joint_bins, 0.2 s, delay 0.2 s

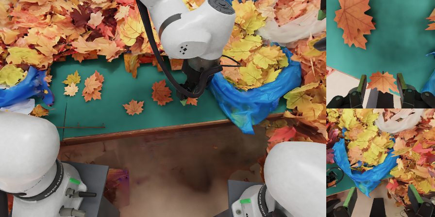R joints -4 -64 -6 -161 -3 126 -6, 347 -358 401, 49 -1 -87, 2 -100 2, 86. L joints -1 26 -46 -130 29 138 -109, 333 -73 57, -7 8 -99, 66 -74 -11, 54. Camera -119 -9 703, 52 3 -85, 11 -99 3

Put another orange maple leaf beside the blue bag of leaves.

128 128 128 128 128 128 128 255 127 131 130 129 130 130 127 109
